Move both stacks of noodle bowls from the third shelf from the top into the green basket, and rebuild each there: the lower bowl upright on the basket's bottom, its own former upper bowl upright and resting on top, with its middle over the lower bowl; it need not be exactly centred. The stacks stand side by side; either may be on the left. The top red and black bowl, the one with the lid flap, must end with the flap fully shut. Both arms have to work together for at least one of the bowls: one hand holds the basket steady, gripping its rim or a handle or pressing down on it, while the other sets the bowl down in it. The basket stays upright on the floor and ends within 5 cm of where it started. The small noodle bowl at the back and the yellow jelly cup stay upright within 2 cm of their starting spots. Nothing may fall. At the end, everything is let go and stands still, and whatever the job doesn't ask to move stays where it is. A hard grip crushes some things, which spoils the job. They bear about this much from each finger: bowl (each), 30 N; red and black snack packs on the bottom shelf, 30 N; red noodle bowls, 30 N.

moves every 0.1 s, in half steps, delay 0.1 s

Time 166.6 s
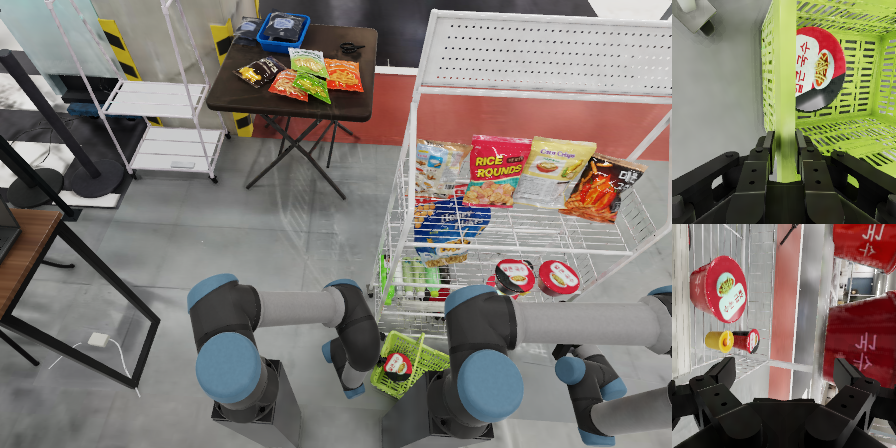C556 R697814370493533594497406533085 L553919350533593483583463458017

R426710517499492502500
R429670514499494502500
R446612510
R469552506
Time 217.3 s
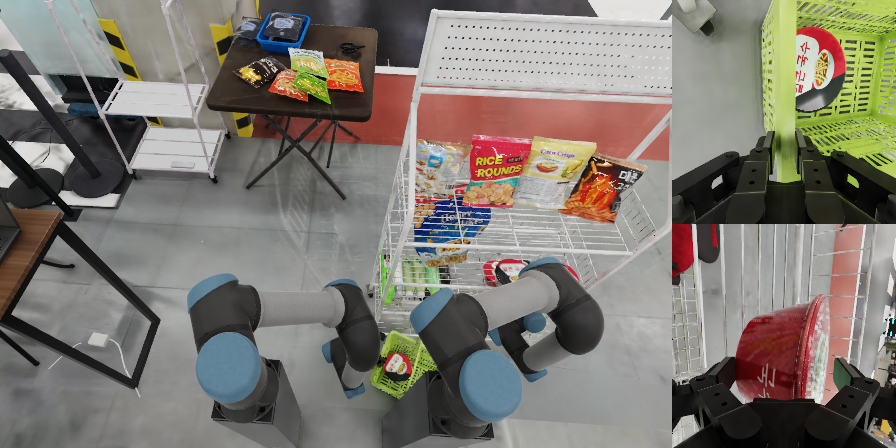C556 R678857421499558581500419558085 L553919350533593483583463458017

R503502503494500498500
R504500501493500499500
R504500501
R504498501
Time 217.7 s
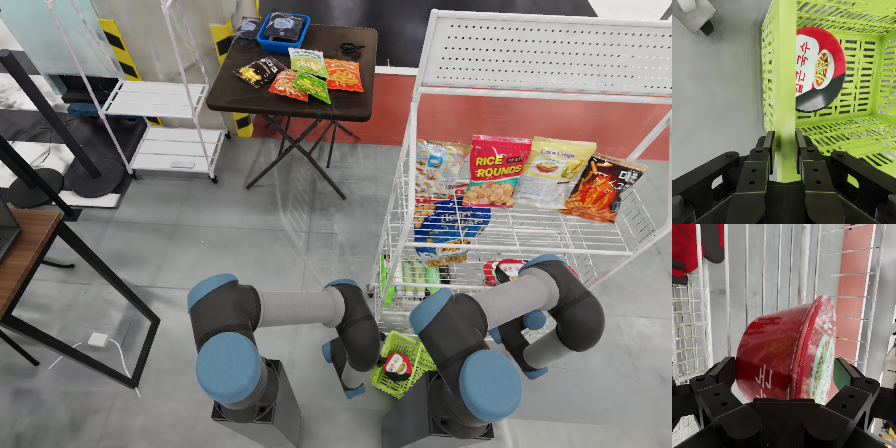C556 R678858421499561579500421561085 L553919350533593483583463458017

R503496503
R502496501
hold
hold
hold
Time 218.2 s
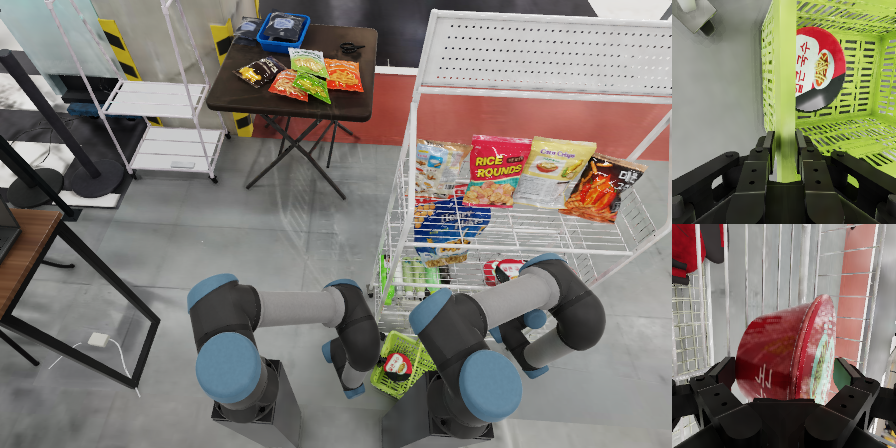C556 R679858421499562579500421562085 L553919350533593483583463458017

hold
R502500501501500498495
R502500501501500498495
R500500500500500500491
R497502497
R498500499500500500492
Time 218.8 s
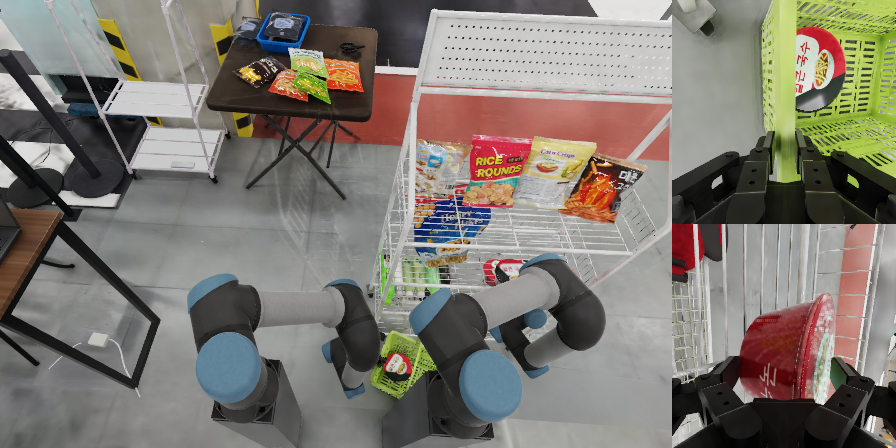C556 R679858421499562579500421562075 L553919350533593483583463458017

hold
R500498500500500500488
R498500499500500503491
R498500499502500501472
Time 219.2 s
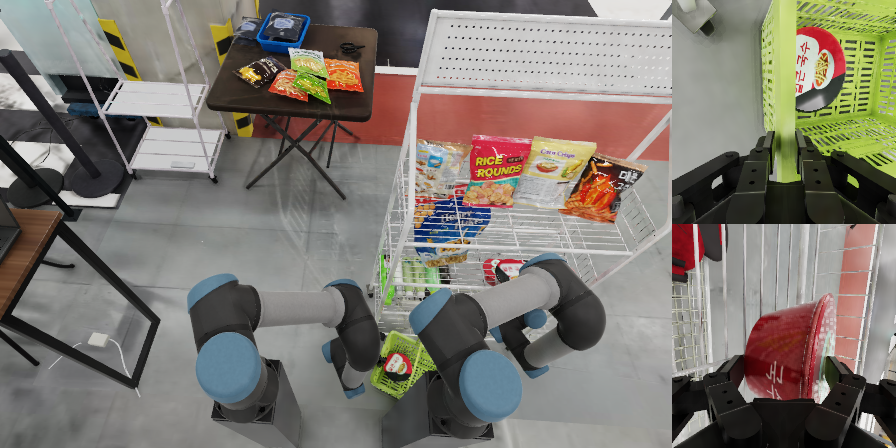C556 R679857421499561579499421561069 L553919350533593483583463458017

R500498500500500500474
R500492497506500499460
R499486494512500502460
R501482496517500501460
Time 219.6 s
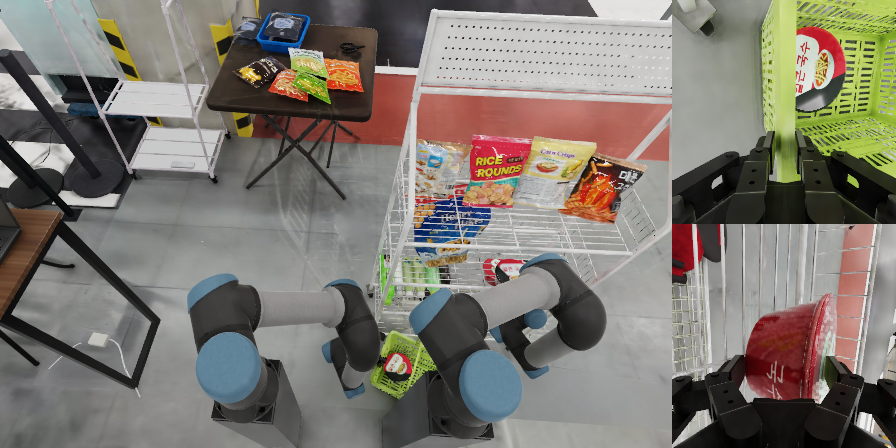C556 R679856421499560580499420560069 L553919350533593483583463458017

R499482494517500501490
R498490496511500499490
R498496496
hold
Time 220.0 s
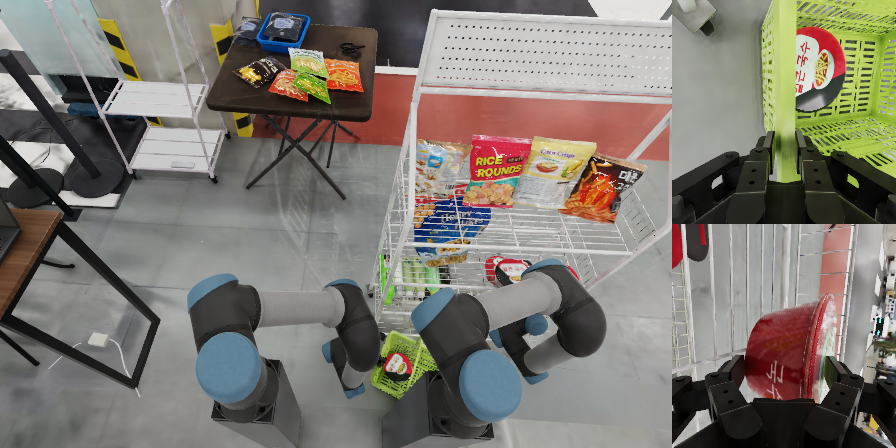C556 R679853420499552585499415552069 L553919350533593483583463458017

hold
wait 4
R502496491500498500490
R502490481501496498490
R502486473501494498490
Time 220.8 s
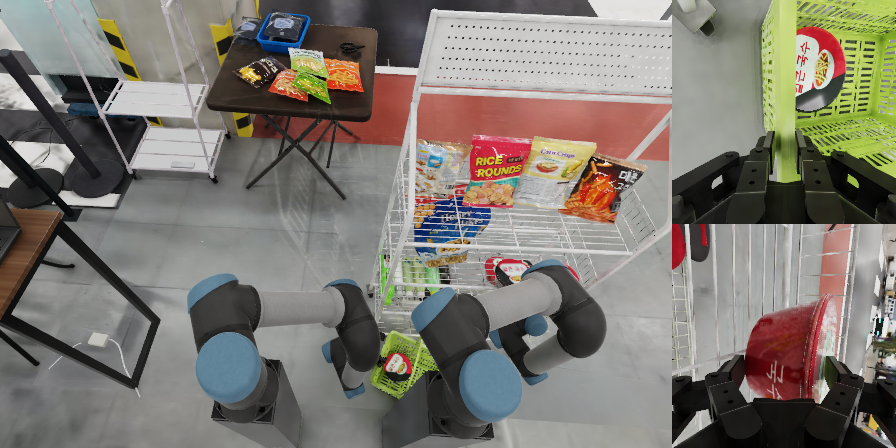C556 R679854419499552585499415552069 L553919350533593483583463458017

R503484471500494500490
R504486473498492499490
R506484474498492499490
R506484474498490499490
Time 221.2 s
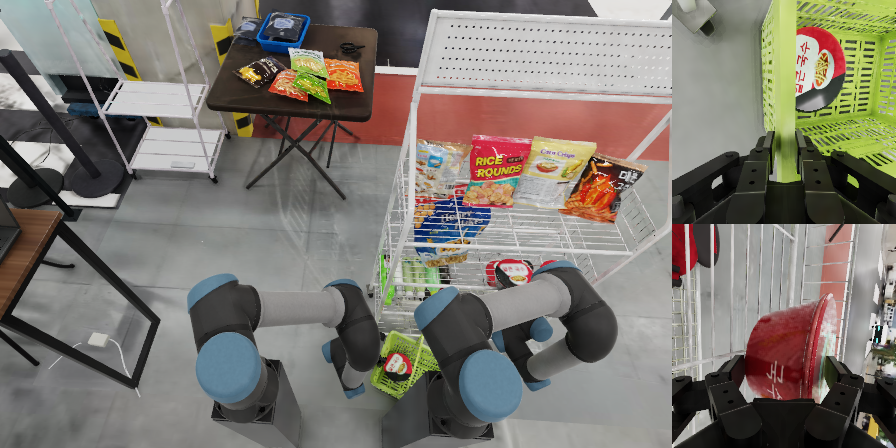C556 R678852414495553585497415553069 L553919350533593483583463458017

R504484473498492499490
R506484471498490499490
R504484473498490499490
R507482472498490499490
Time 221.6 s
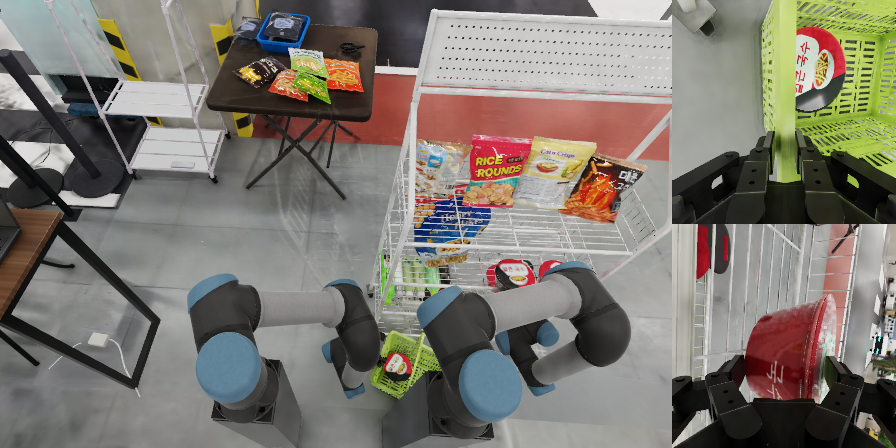C556 R678850408489554584493416553069 L553919350533593483583463458017

R506482474498490499490
R507482472497490497490
R506482474496490499490
R506482474497490497490
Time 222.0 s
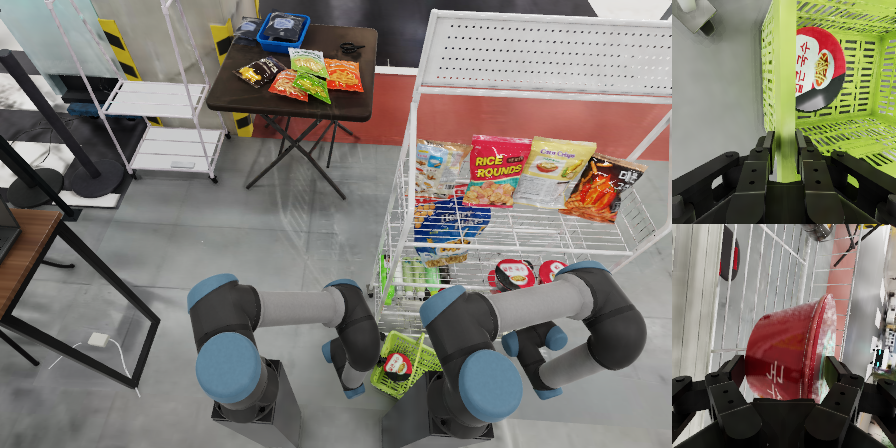C556 R678848403485555582490417554069 L553919350533593483583463458017

R504482473498490499490
R506480471497490497490
R506480471496490499490
R506480474494490498490
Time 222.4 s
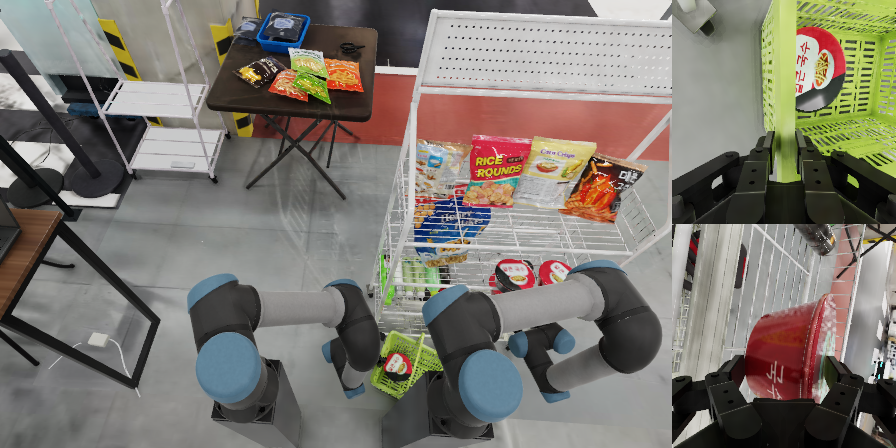C556 R678846398480557580486418555069 L553919350533593483583463458017

R506480474496490499490
R506480474497490497490
R504480473497490497490
R504476467494488495490
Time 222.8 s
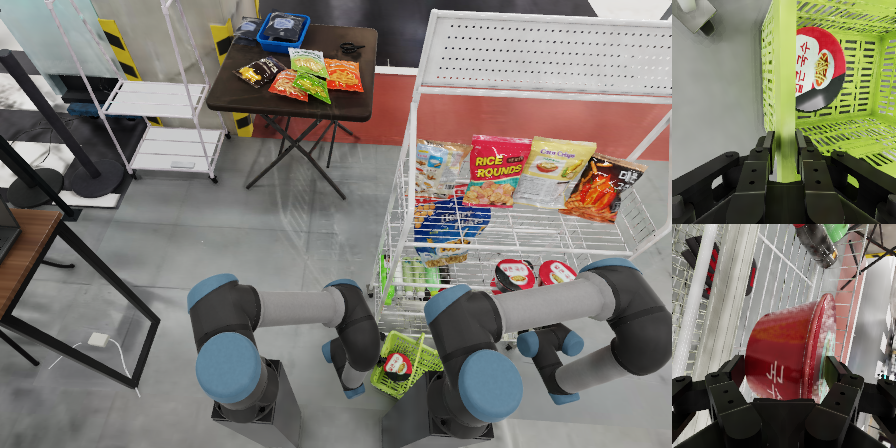C556 R678844393476559577482419556069 L553919350533593483583463458017

R503472461493486496490
R505458447488480495490
R504450439487476494490
R503434427482470490490
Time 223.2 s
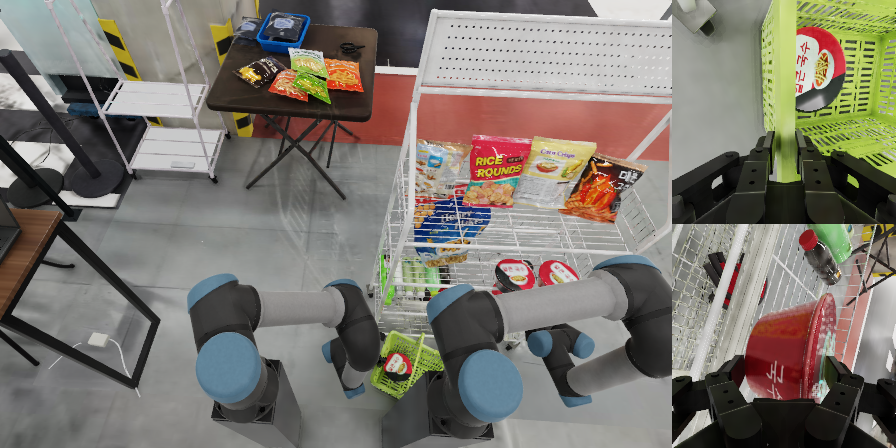C556 R678839385469563571475423558069 L553919350533593483583463458017

R503430424482468488490
R501422426480470486490
R502422432480472486490
R503430446483478489490
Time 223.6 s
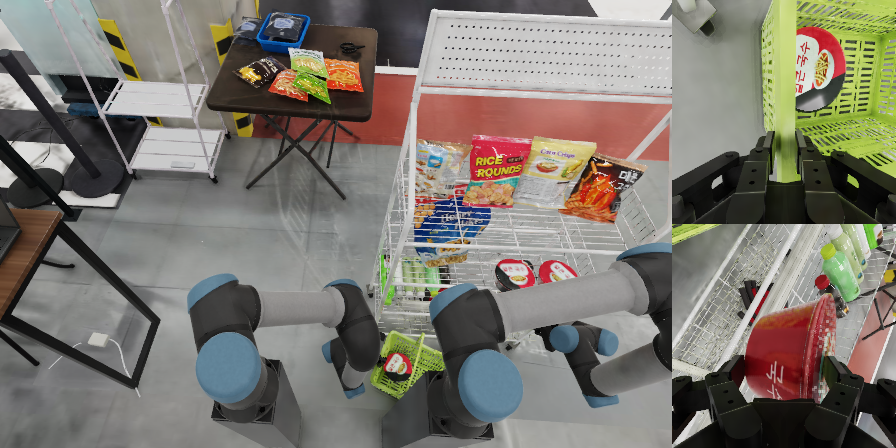C556 R677827372462573557459432560069 L553919350533593483583463458017

R503440456486482489490
R502466476494490492490
R502482488497496495490
R504496498
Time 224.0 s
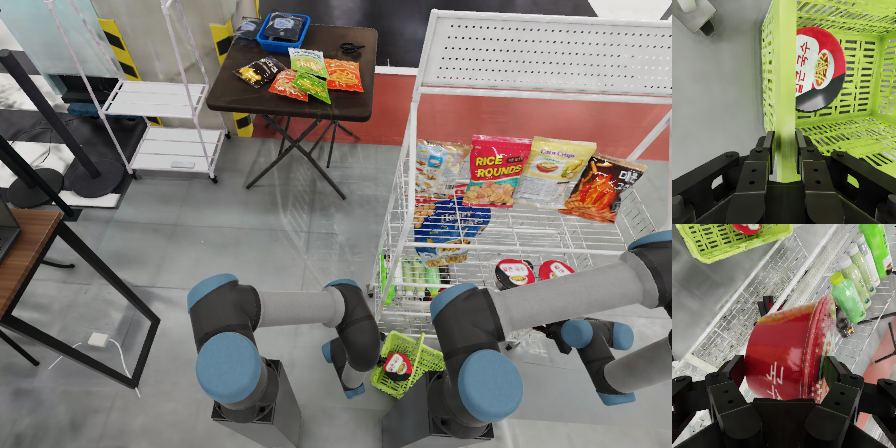C556 R677818365461579547449439560069 L553919350533593483583463458017

R503496500
R503496500
R503496500
R503496500
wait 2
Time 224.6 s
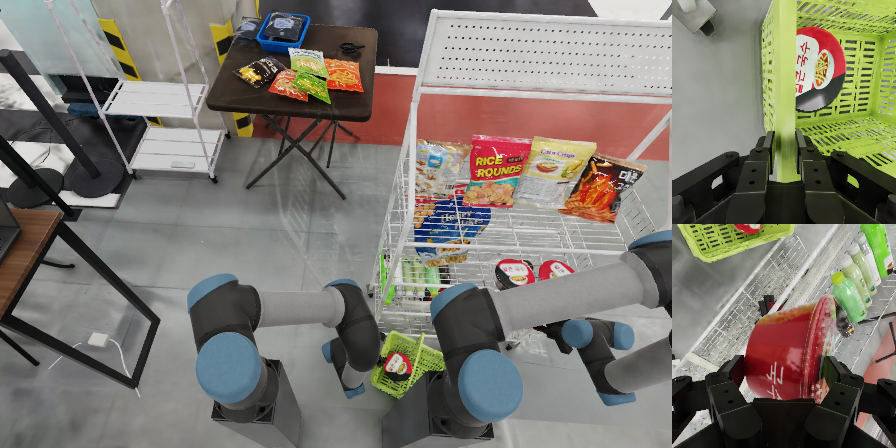C556 R677818365462580547449439561069 L553919350533593483583463458017

R497510500500496500490
R487538497497486497490
R471582494495472493490
R451628491493456489490
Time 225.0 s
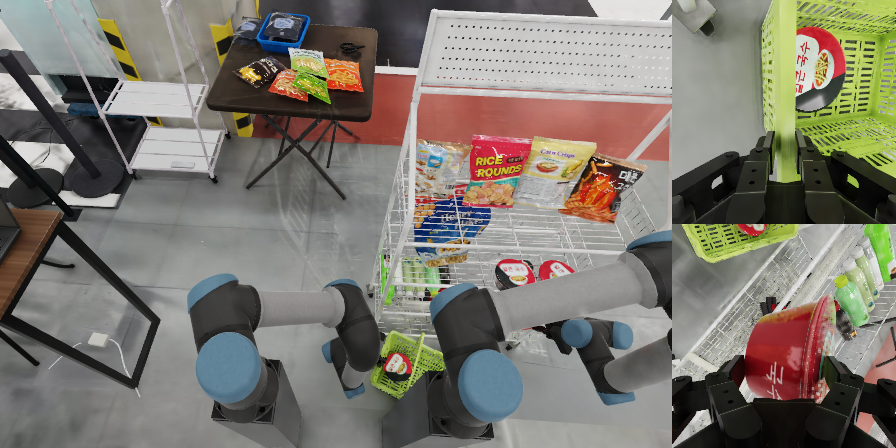C556 R677821364460580544445441559069 L553919350533593483583463458017

R430664484495442488490
R411690476495432488490
R391708465495424488490
R375716454495418491490
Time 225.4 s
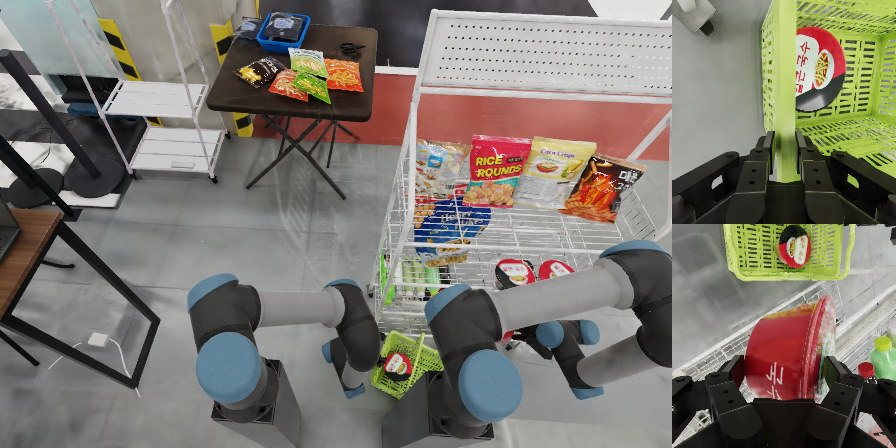C556 R662855360454586522420449532069 L553919350533593483583463458017

R361716440495414493490
R351706429495416496490
R347690421496418499490
R351666417496422502490
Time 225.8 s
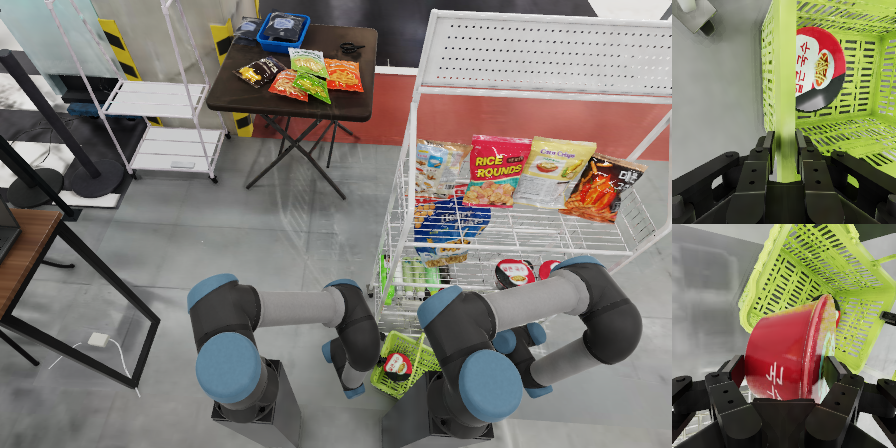C556 R638892348453588494413453488069 L553919350533593483583463458017

R362640415496430505490
R380612422496442507490
R407580437496456507490
R439548458499472504490
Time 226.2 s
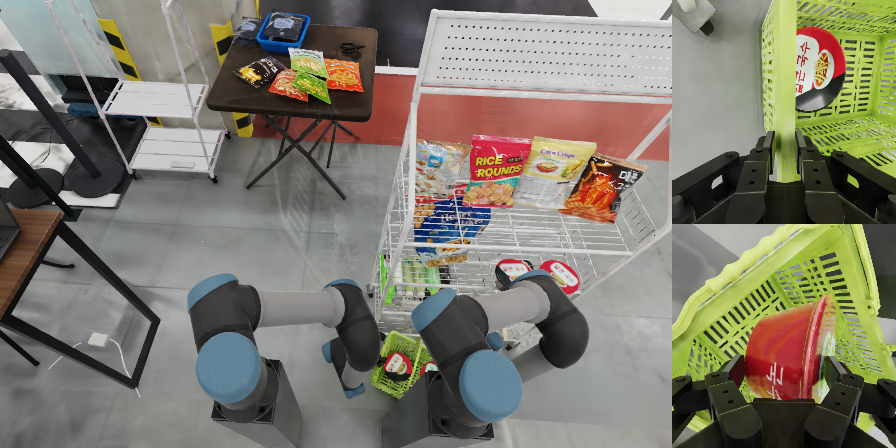C556 R618912336456586476424450459069 L553919350533593483583463458017

R468522479499488502490
R485508493
R491504498
R491502498
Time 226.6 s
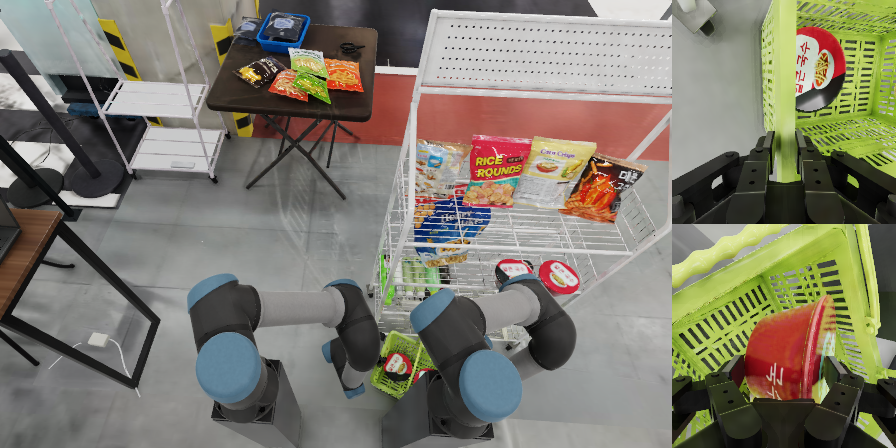C556 R614916332457586472428449453069 L553919350533593483583463458017

R491502498
R494502498
R496502499
hold
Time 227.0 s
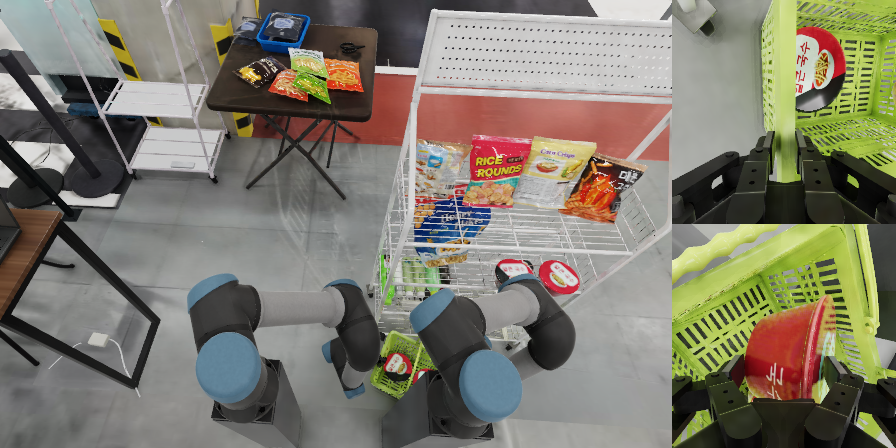C556 R613917332457586472428449453069 L553919350533593483583463458017

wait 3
R500502500
R500504500
R500506500
R500506500
R500506500
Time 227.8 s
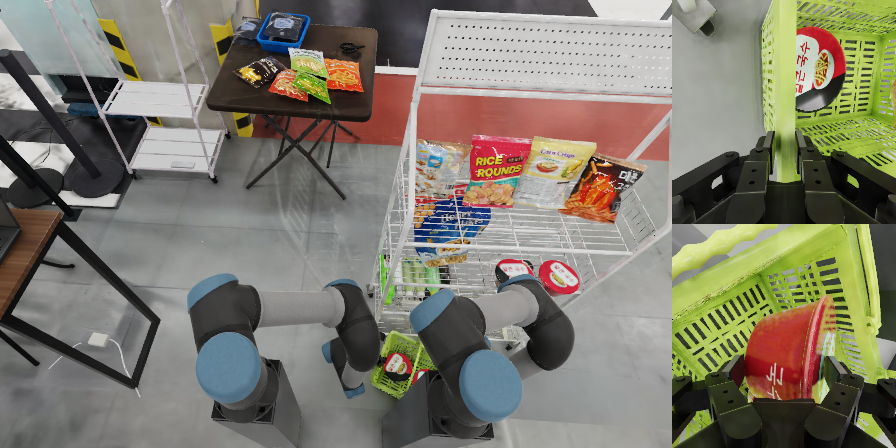C556 R613917332457586472428448453069 L553919350533593483583463458017

R500506500501500498490
R502506501
R502506501
R502504501
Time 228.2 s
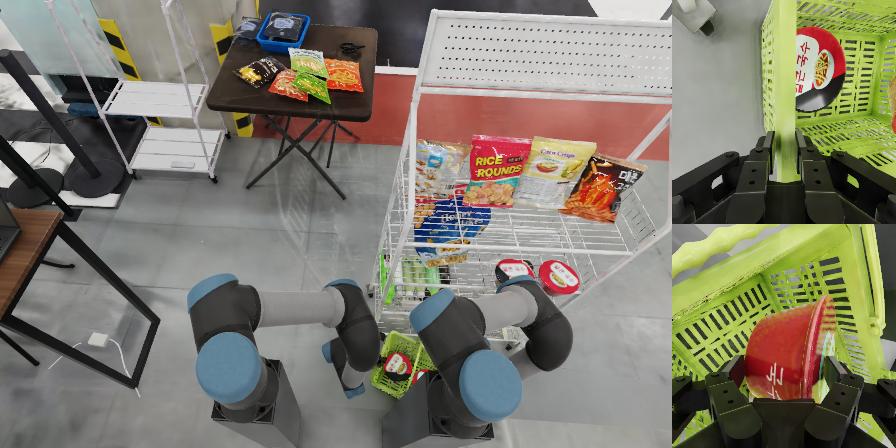C556 R613919332458586472428449453069 L553919350533593483583463458017

R500504500501502498490
R500504500
R500506500
R500506500
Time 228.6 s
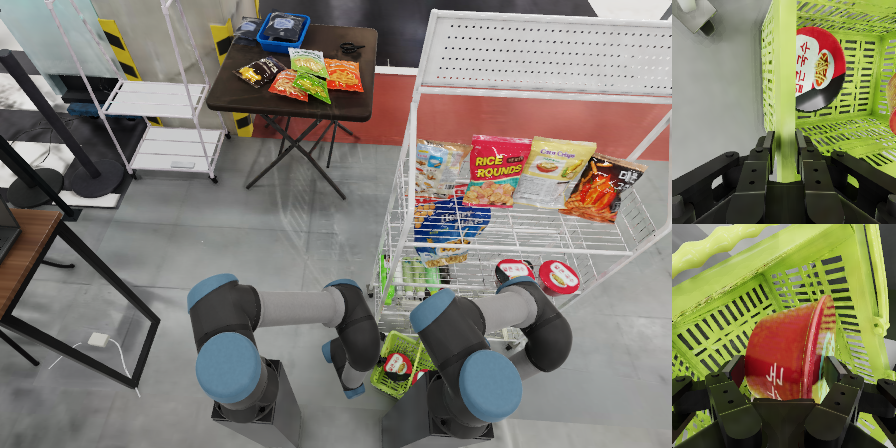C556 R613919332458586473427450453069 L553919350533593483583463458017

R502506501
R502504501
R502506501
R500506500
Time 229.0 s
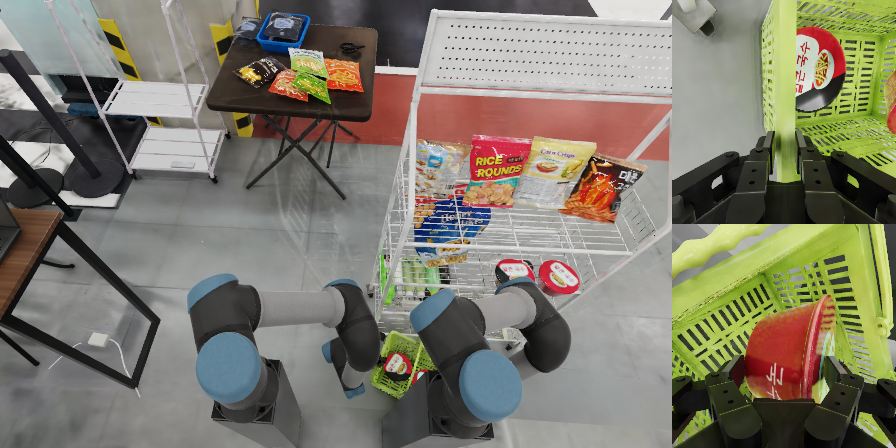C556 R613920332458586473427450453069 L553919350533593483583463458017

R500506500
R500504500
R500506500501502498490
R500506500
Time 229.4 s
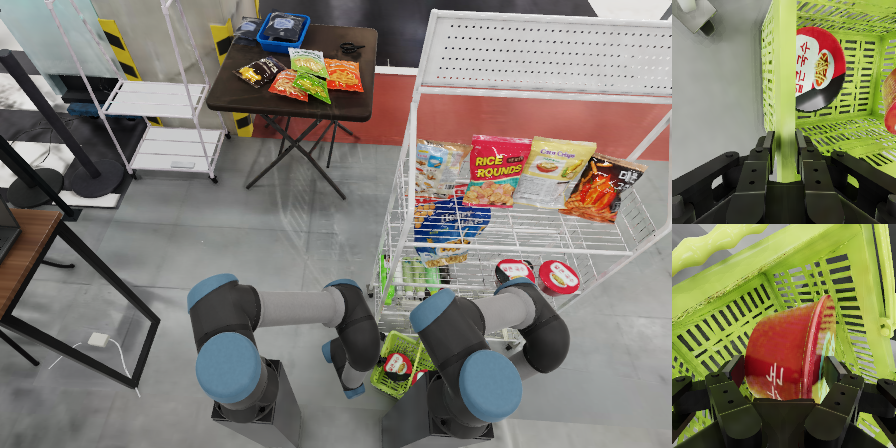C556 R613921332458587473427450453069 L553919350533593483583463458017

R502506501
R502504501
R502504501
R500504500
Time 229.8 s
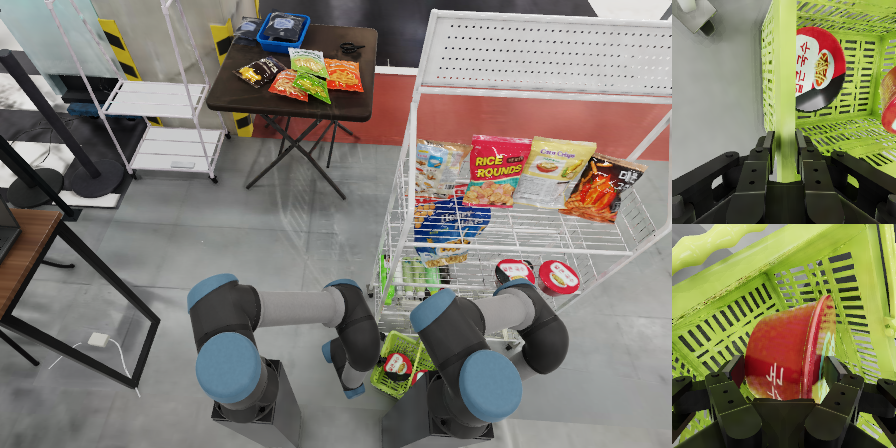C556 R612922332458587473427450453069 L553919350533593483583463458017

R502506501
R500506500
R502506501
R500506500
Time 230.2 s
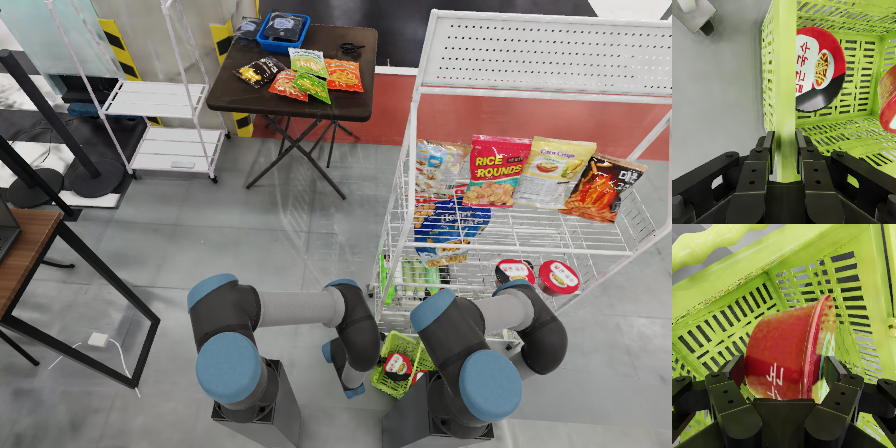C556 R612923332458587473427450453069 L553919350533593483583463458017

R502506501
R500506500
R502504501501500498490
R500506500
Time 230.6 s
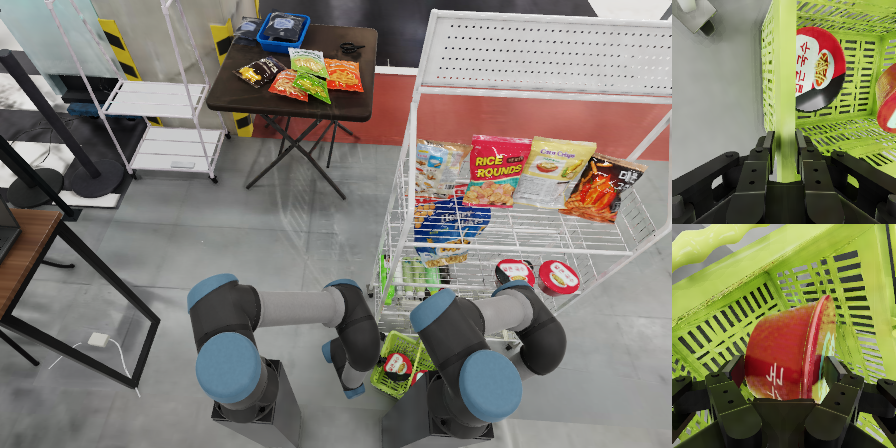C556 R613924332458587473427451453069 L553919350533593483583463458017

R500506500
R500504500
R500502500
R502504501
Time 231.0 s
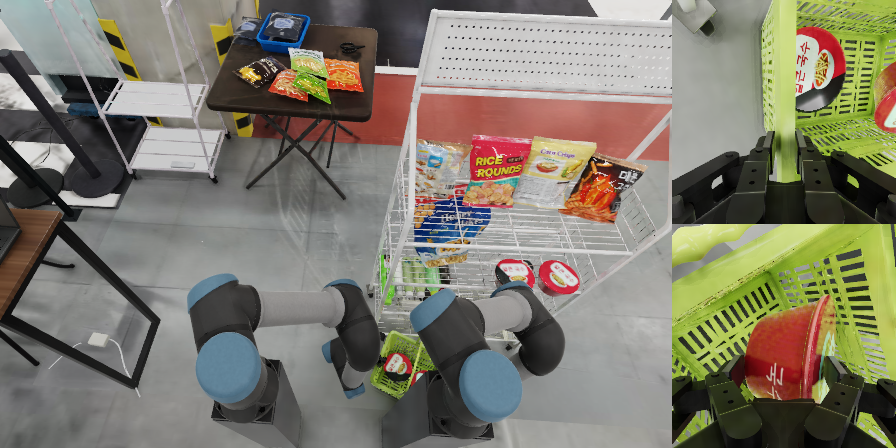C556 R612925332459587474426451453069 L553919350533593483583463458017

R502506501
R502506501
R500506500
R500506500
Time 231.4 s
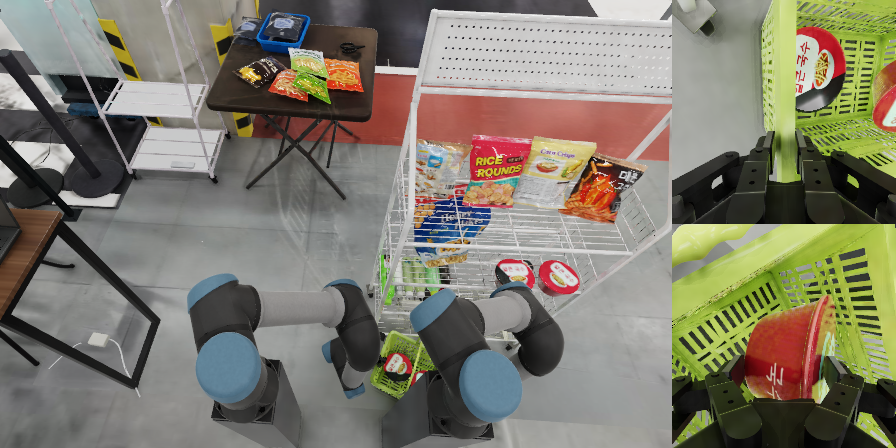C556 R613926332459587474426451453069 L553919350533593483583463458017

R500506500501502498490
R500506500
R500506500
R500506500
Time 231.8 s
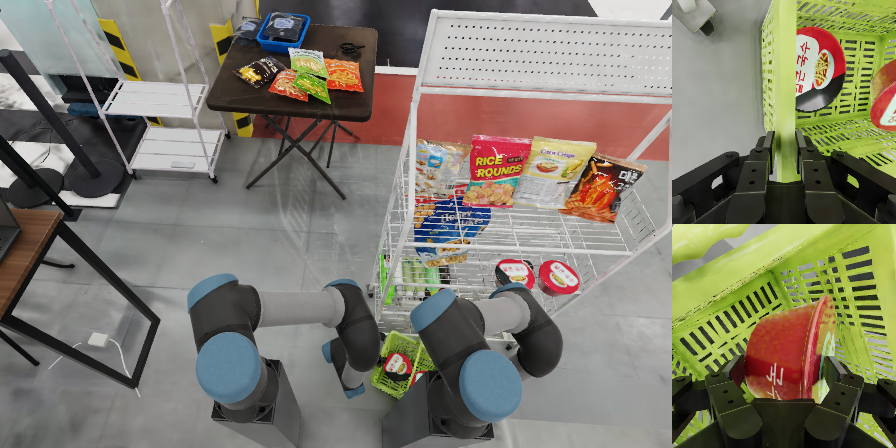C556 R613927332459588474426452453069 L553919350533593483583463458017

R500504500
hold
R500504500
R500506500
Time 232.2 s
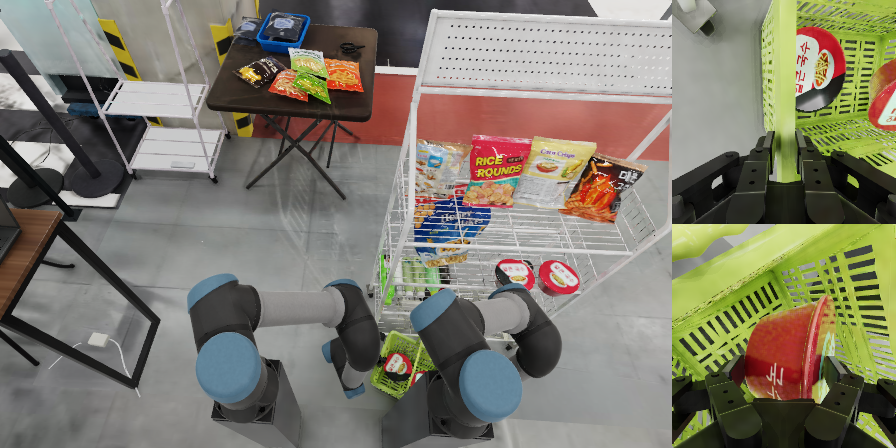C556 R612927332459588474426452453069 L553919350533593483583463458017

R500506500
R500506500
R500506500
R500506500
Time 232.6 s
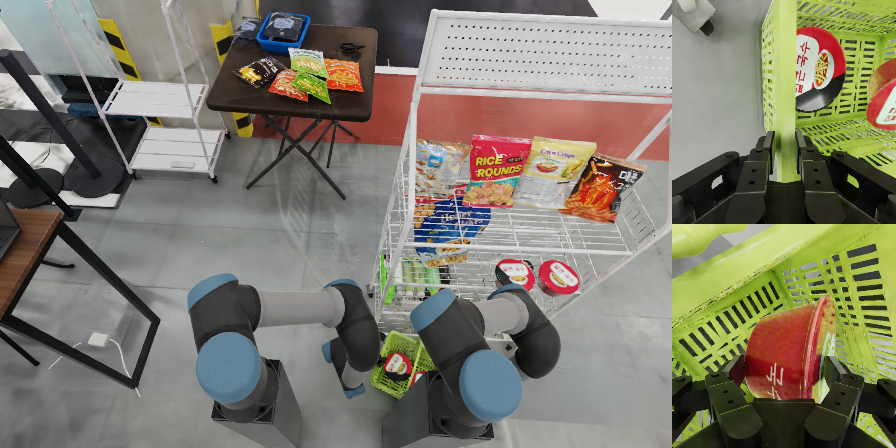C556 R612928332459588474426452453069 L553919350533593483583463458017

R500506500
R500506500
R500506500
R500506500
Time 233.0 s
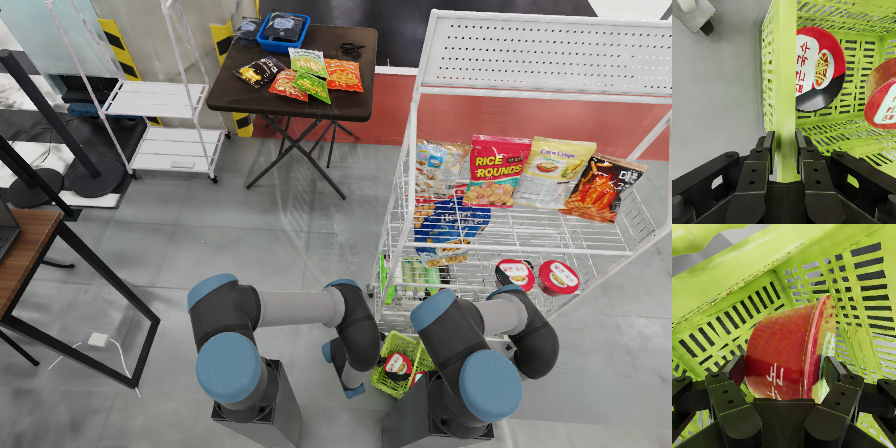C556 R612930332459588474426452453069 L553919350533593483583463458017

R502506501
hold
R500504500501500498490
R500504500
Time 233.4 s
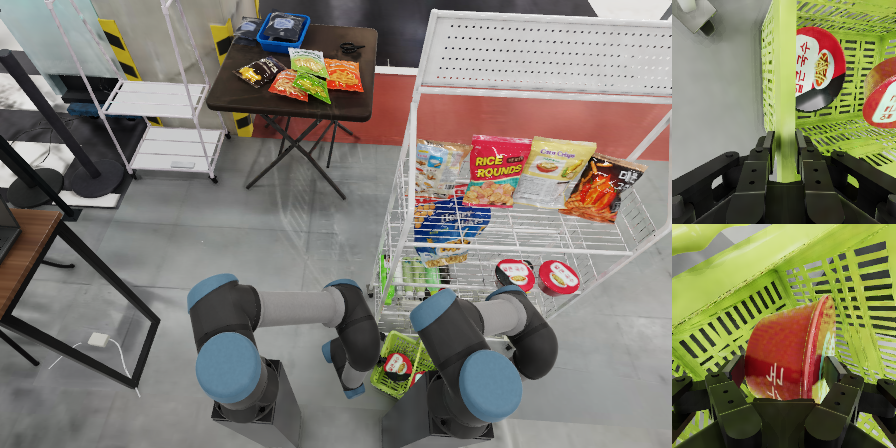C556 R613930332459588475426452453069 L553919350533593483583463458017

R500506500
R500506500
R498506499
R500506500
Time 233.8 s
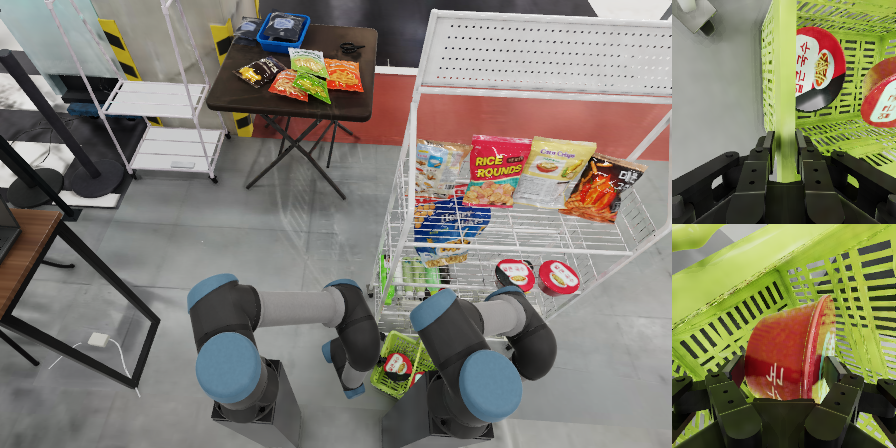C556 R612931332460588475425453453069 L553919350533593483583463458017

R500506500
R500506500
R500506500
R500506500
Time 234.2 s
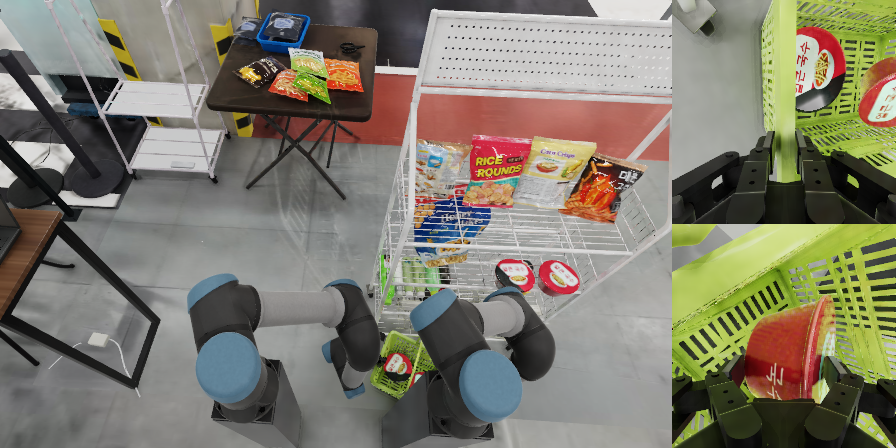C556 R612932332460588475425453453069 L553919350533593483583463458017

R500506500
hold
R500504500
R500504500
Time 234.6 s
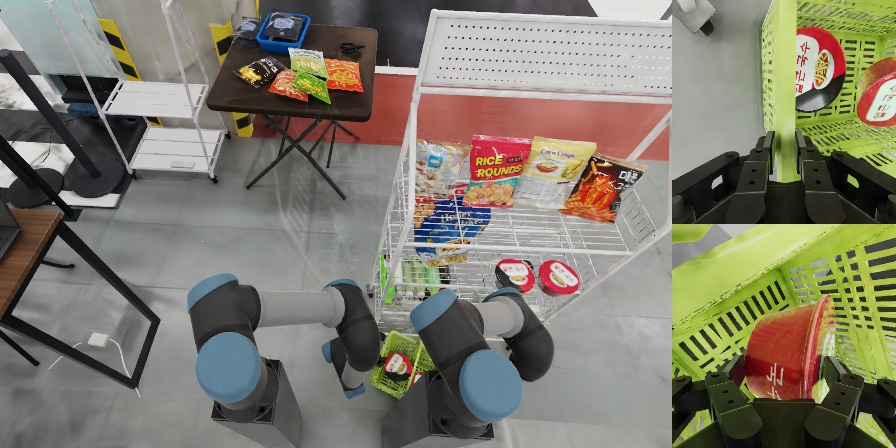C556 R612933332460588475425453453069 L553919350533593483583463458017

R500506500
R500506500
R500506500
R500506500
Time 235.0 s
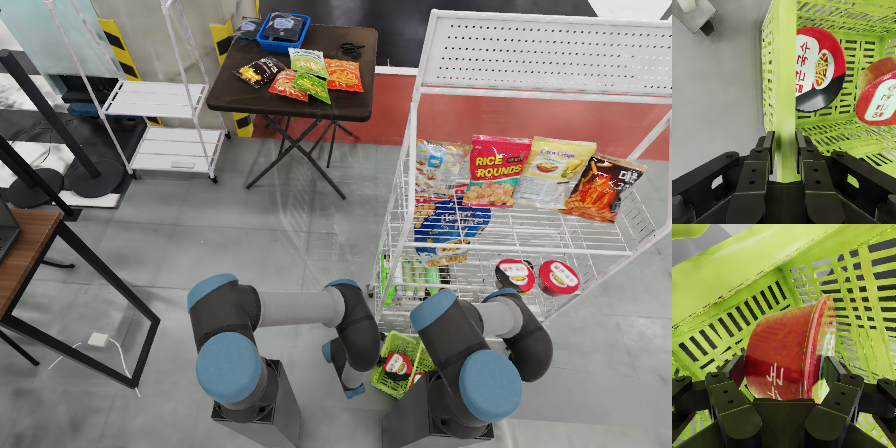C556 R612934332460588475425453453069 L553919350533593483583463458017

R500506500
R500506500
R500504500
R500506500
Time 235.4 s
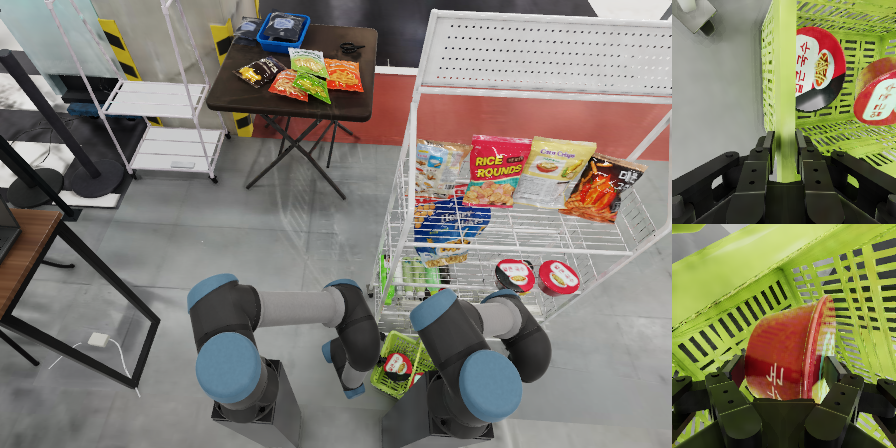C556 R612935332460588475425453453069 L553919350533593483583463458017

R500506500
R502504501
R500502500
R500504500
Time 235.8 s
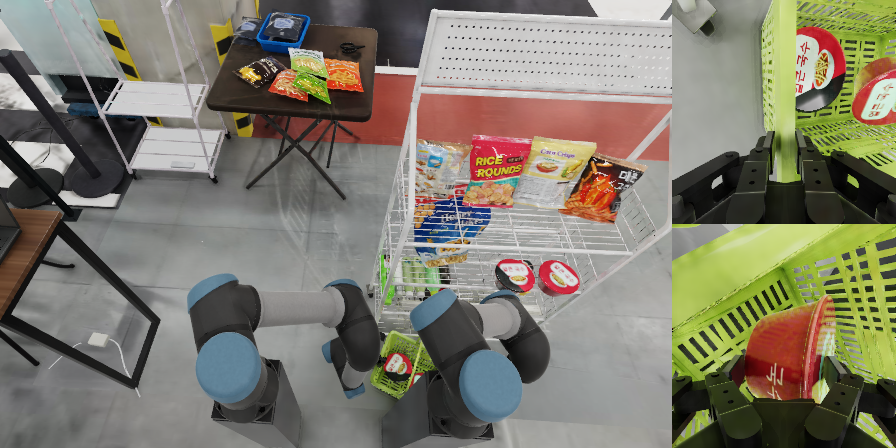C556 R612936332460588475425453453069 L553919350533593483583463458017

R502506501501500498490
R502506501
R502506501
R501506498
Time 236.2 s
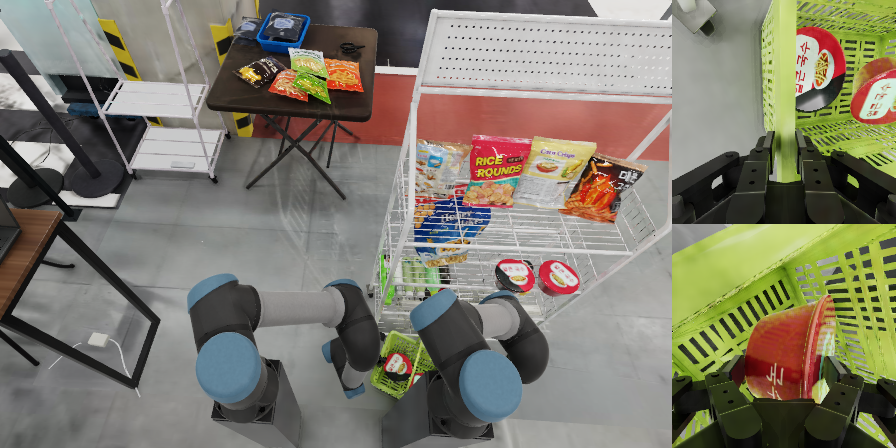C556 R612937332460588475425453453069 L553919350533593483583463458017

R503506500
R500506500
R500506500
R500506500
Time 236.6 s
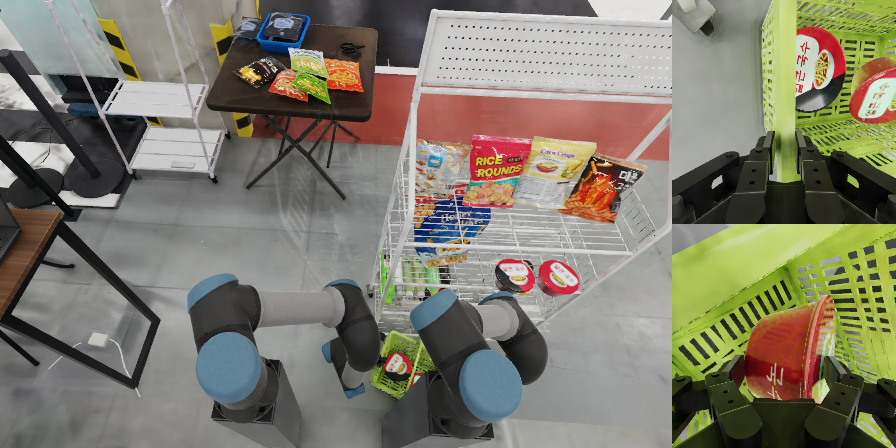C556 R612938332460588475425453453069 L553919350533593483583463458017

R500506500
hold
R500504500
R500504500
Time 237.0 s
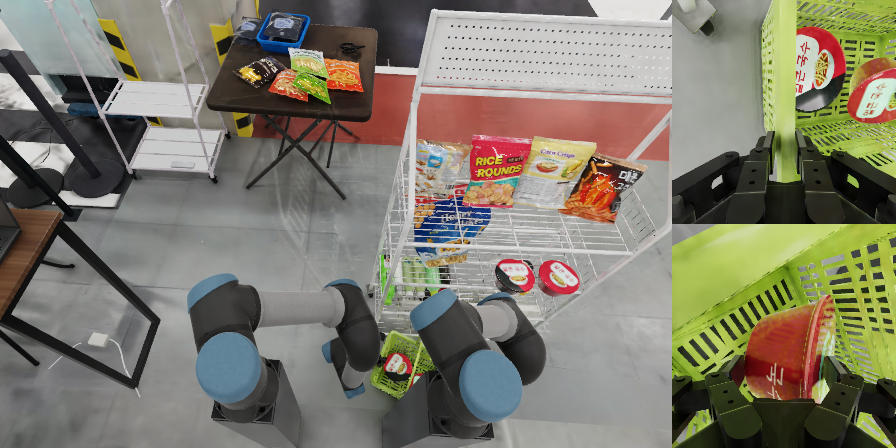C556 R612939332460588475425453453069 L553919350533593483583463458017

R500506500
R500506500
R502506501
R500506500
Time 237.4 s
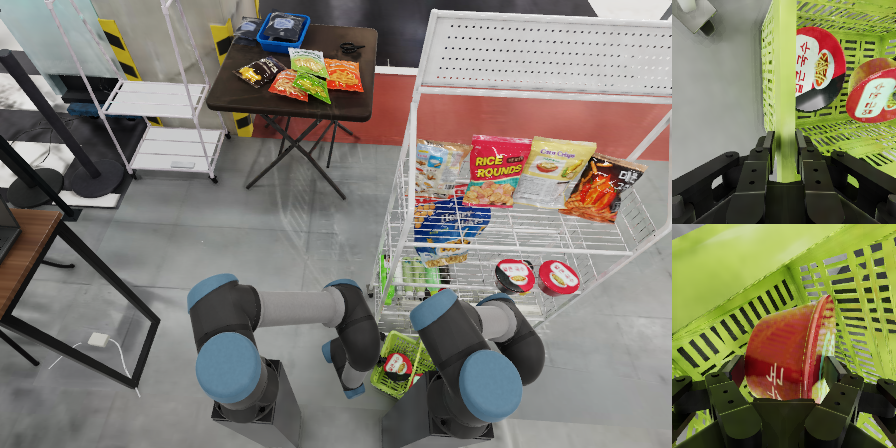C556 R612940332460588475425453453069 L553919350533593483583463458017

R500506500
R500506500
R502506501
R500506500
